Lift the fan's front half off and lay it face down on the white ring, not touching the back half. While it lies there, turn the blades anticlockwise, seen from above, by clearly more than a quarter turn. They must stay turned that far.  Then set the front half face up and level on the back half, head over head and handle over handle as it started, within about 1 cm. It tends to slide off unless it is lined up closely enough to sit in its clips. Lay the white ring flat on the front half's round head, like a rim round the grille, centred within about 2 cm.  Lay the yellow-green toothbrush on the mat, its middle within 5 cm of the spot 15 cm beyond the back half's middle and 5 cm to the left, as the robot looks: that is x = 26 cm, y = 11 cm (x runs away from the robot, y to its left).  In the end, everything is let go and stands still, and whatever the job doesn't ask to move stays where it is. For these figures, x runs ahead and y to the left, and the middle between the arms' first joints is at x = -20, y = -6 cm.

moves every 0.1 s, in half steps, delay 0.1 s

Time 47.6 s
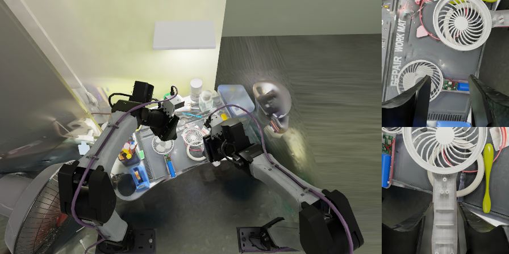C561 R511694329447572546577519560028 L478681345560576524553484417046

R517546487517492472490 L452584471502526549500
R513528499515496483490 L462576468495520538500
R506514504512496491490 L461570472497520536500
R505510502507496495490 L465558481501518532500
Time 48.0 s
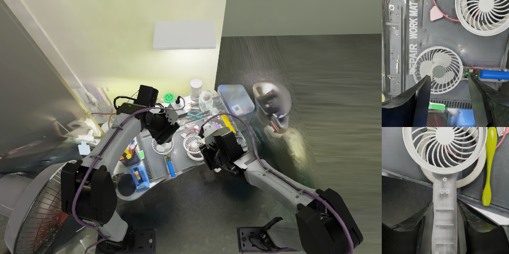C561 R512699326454575548578508563028 L472687345547585525547500412046

R503510497503496497490 L469558480501518532500
R504512494501494497490 L475550475497514525500
R504512494 L480542476497512520500
R504512494 L480538476496512519500
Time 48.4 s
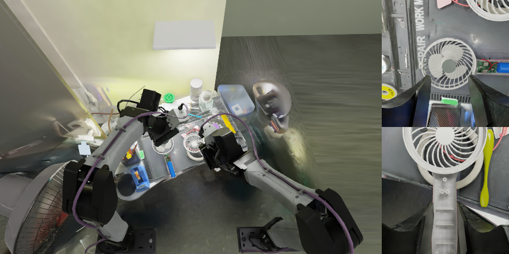C561 R512699327454574548578507563028 L469691346539588527541510409046

R504512494 L480540471496512519500
R504512494 L482536470496512519500
R502510495 L482534470496512519500
R502504499 L483528472496510517500
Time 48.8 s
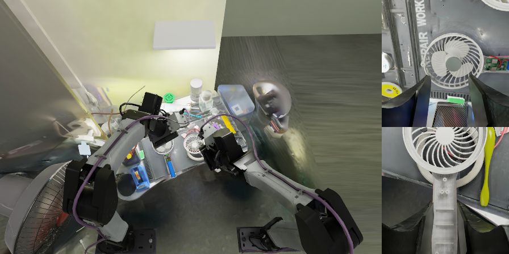C561 R513701326454575548577506564028 L467695345533590528536515408046

L487522473494506511500
L491518471492504507500
L493516471491504505500
L494518468490504506500
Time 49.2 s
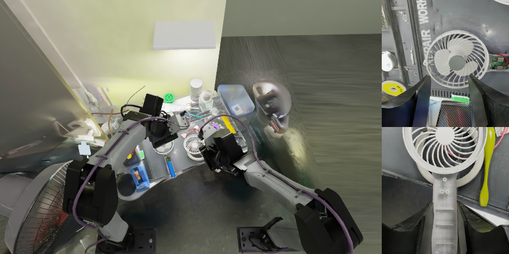C561 R513701326454575548576505565028 L466695346531590530534518408046

L493518466490504506500
L495516470489502504500
L495512476491502504500
L495506482493500503500
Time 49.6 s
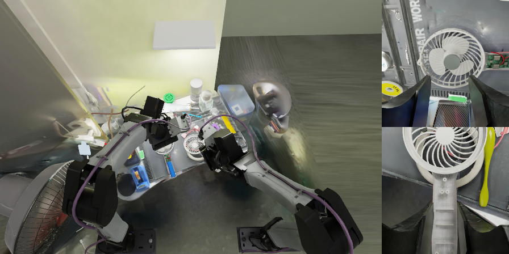C561 R513701326454575548576505565028 L466697344530591527533517407046

L496504484494500502500
L498504488
L499502492
hold
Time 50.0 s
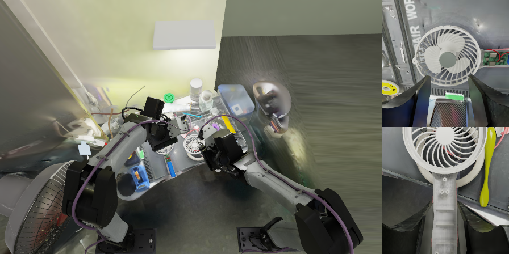C561 R512701326454575548576505565028 L466697342529592526532516407046

hold
hold
R498510501503500501490 L504512509
R497520503 L509524518504500499500
R499526503 L510534520
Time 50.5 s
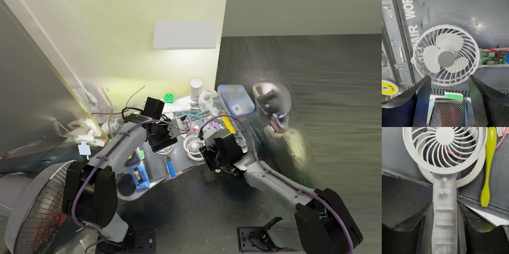C561 R513702326454575548576506565028 L466697342529592525532516407046

R500522506 L511540524501500497500
R500512506 L512540525
R498506507503500503490 L511542524499500498500
R496502506 L510538520
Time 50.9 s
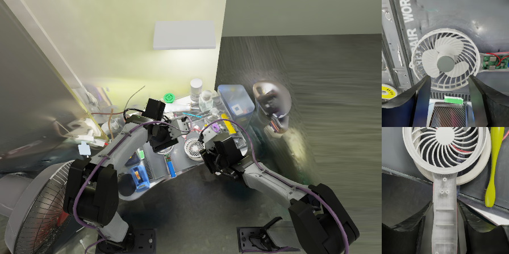C561 R513706325454575547576506565028 L467700343529592525532516406046

R496500506 L508534516
R497500503 L506530515
L506530515
R499500503500500500519 L506528515497500499492
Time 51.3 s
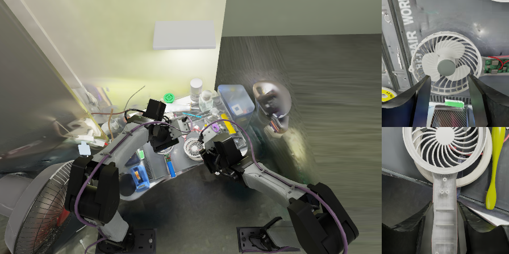C561 R513706325453575547576506565028 L467701343530592526532516406046

R501500502500500500519 L506530515497500499492
R501500502500500500518 L505528513497500499489
L506526515499500498494
L506524515499500498484
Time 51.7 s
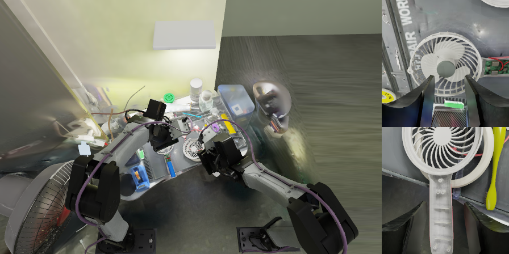C561 R512706325453574547575506565046 L467702343529592525531515406033

L506524515499500498484
L507520512499500498484
L506508510501500497487
L505500507501500497489
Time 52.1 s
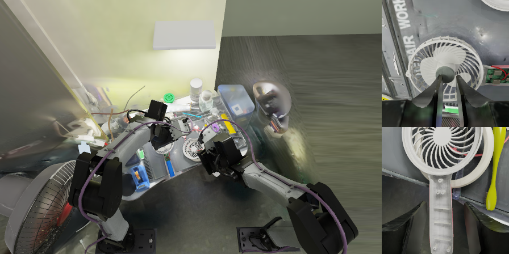C561 R512707325453574547576506565046 L467705344529593524531515406010

L504498505501500497492
L504498505
L503498503
L503498503
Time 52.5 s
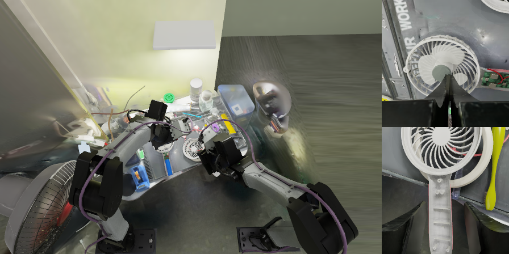C561 R513707325453574547576506565046 L467705345529592524531515406000

hold
R507492491499500498500 L499498503501484497500
R514484482497500497500 L499498503504466494500
R522476472497500497508 L497498503506452493500
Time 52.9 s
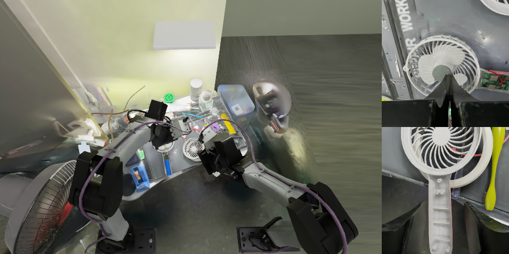C561 R513707325453575547576506565046 L468705345530592526536515408000

R528468466497500497508 L493500498507444495500
R535466457499500498505 L490500495505440496500
R539478446 L487500494507438495500
R543486440494500496500 L484500493505436496500
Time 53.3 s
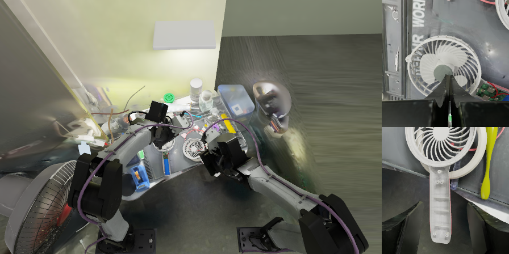C561 R516701322453573549576505565053 L468705346526590535558514420000

R544488442494502496500 L484500493505436496500
R531490458495502498500 L482500492505434496500
R519496471497500499500 L479500491505434496500
R512504480 L479500489505434496500
